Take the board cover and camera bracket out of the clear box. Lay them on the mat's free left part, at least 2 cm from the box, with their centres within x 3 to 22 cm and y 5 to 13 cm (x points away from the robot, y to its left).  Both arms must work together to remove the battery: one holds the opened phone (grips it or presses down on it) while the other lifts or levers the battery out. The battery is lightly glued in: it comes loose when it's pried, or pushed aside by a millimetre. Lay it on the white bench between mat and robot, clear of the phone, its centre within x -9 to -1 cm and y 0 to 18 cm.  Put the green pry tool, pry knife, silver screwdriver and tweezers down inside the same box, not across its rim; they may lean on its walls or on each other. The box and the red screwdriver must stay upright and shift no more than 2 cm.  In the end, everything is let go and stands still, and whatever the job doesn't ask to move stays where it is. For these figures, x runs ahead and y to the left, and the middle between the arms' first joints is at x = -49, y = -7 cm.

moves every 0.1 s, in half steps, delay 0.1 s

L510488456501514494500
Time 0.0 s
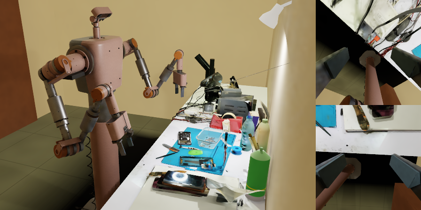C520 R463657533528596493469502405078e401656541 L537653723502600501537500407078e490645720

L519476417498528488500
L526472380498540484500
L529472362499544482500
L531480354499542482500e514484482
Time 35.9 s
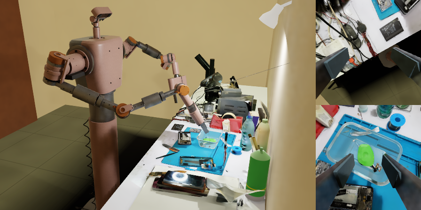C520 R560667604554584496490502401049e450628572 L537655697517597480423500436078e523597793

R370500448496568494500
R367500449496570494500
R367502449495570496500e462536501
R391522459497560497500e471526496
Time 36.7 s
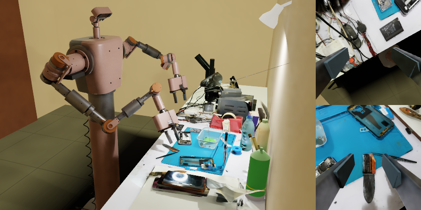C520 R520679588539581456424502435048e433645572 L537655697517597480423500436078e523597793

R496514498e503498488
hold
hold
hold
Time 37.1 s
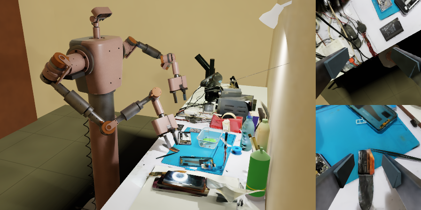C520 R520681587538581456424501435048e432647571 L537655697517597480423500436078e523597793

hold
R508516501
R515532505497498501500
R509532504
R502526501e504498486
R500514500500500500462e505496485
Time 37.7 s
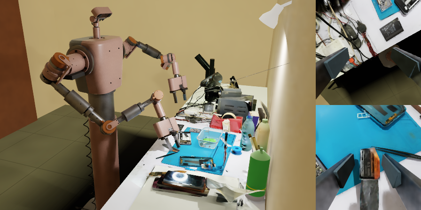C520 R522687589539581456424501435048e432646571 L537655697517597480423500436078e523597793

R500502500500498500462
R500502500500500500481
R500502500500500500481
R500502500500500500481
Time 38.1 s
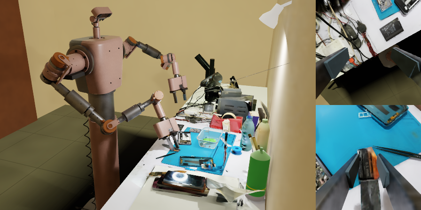C520 R522687588540580456425501434030e434645570 L537655697517597480423500436078e523597793

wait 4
R500464500
R500424500
R508408501
R511408505
R540440518501474498490e535468474
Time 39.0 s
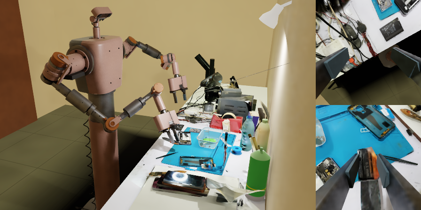C520 R523671588539581455424500435030e438641568 L537655697517597480423500436078e523597793

R569468532501446498490e525474452
R585488535499434497490
R595496541502430496490
R597500542501430498490
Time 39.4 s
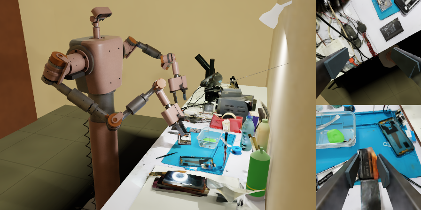C520 R540667598556580479464501407030e444636561 L537655697517597480423500436078e523597793

R598498540501430498490
R597498542503430497490
R596500540503432497490e531462498
R595500541503432499490e542450523
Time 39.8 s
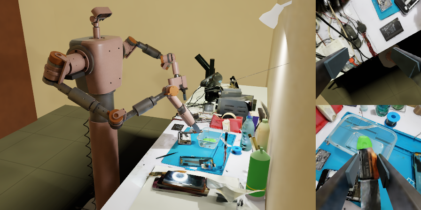C520 R560667607560579511520499402029e450628557 L537655697517597480423500436078e523597793

R596498544504434500490
R578510536504448500490
R559526525504464502490
R529554513503482503490
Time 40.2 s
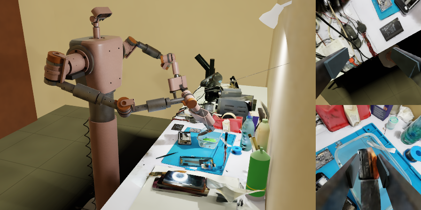C520 R577671614550579536560498420029e458617564 L537655697517597480423500436078e523597793

R508568508
R499554502
R497536501
R499516502500500500514
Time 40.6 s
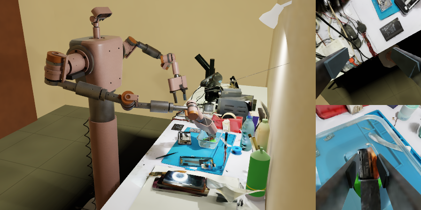C520 R578681615549579537560500420029e460613572 L537655697517597480423500436078e523597793

R499504502500500500512
hold
hold
hold
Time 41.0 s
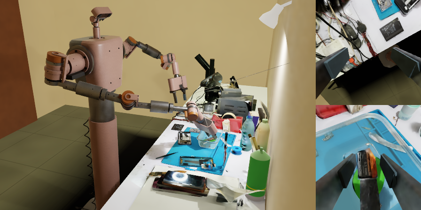C520 R578681615549579537560500420042e460613572 L537655697517597480423500436078e523597793

hold
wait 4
R498460499
R498420499
R473430482498500499482
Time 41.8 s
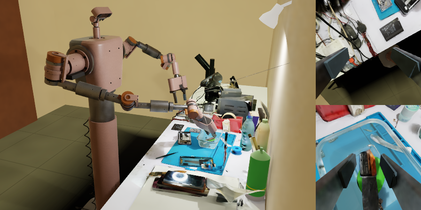C520 R578673616549579538560502420042e459615567 L537655697517597480423500436078e523597793

R448458464497502501482
R410486441496504505493
R383498428496506505500
R374504419494506504500e410588422
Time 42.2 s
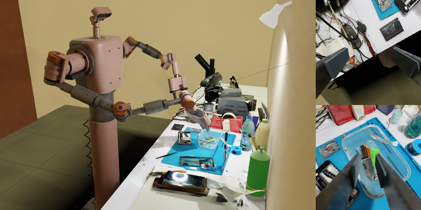C520 R561667606548580535556502417024e450625552 L537655697517597480423500436078e523597793

R374504419494506504500e408580440
R376502420498508506500
R373502421495508507500
R373502421495508507500
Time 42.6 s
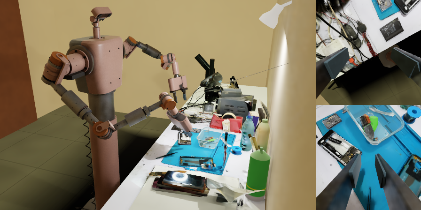C520 R534668589546584529552501414024e431639537 L537655697517597480423500436078e523597793

R373502421496508505500
R393522430496508505500
R413544445496506505500e410532472
R449564467e426532494
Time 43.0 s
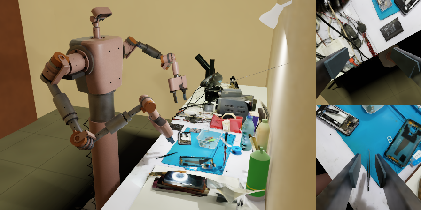C520 R512672576544586524547501412024e414645527 L537655697517597480423500436078e523597793

R478576486
R492548494
R496516500
hold
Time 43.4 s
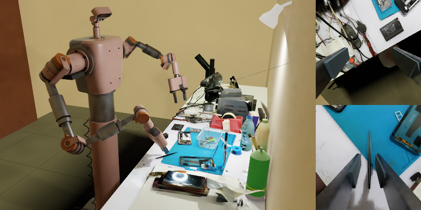C520 R508682574544587524547501412024e406649526 L537655697517597480423500436078e523597793

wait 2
R505516498
R510532498
R507530499
R500526500
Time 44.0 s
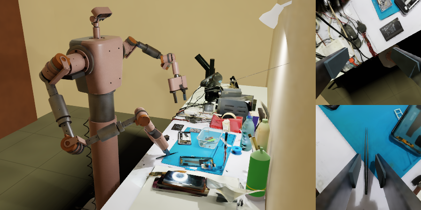C520 R510686573544587524546501411024e405649527 L537655697517597480423500436078e523597793

R499514502501500498477
R499506502500500500477
R497504501501500503494
R497502501500500500494
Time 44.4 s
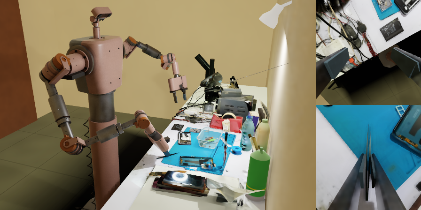C520 R511687573545586524546500411008e404650527 L537655697517597480423500436078e523597793

R498502499500500500494
hold
hold
hold
